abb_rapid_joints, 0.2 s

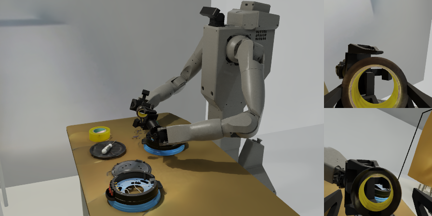R joints -20 -33 41 90 -35 29 43, 552 13 241, 17 95 27, 92 -26 31, 89. L joints 24 41 -47 -85 111 41 46, 564 56 230, 17 -93 34, -24 30 93, 66. Camera 1059 1696 882, -33 -88 -34, -94 35 0
T_ROB_R: MoveAbsJ [-20.0,-33.4,41.3,90.2,-35.3,29.0,42.6], vmax, fine, tool0;
T_ROB_R: g_MoveTo 88.6;
T_ROB_L: MoveAbsJ [23.8,40.7,-46.6,-85.1,110.5,40.7,46.5], vmax, fine, tool0;
T_ROB_L: g_MoveTo 65.8;

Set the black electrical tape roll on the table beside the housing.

T_ROB_R: MoveAbsJ [-21.0,-31.4,42.3,88.9,-34.0,28.5,42.0], vmax, fine, tool0;
T_ROB_R: g_MoveTo 89.9;
T_ROB_L: g_MoveTo 24.4;
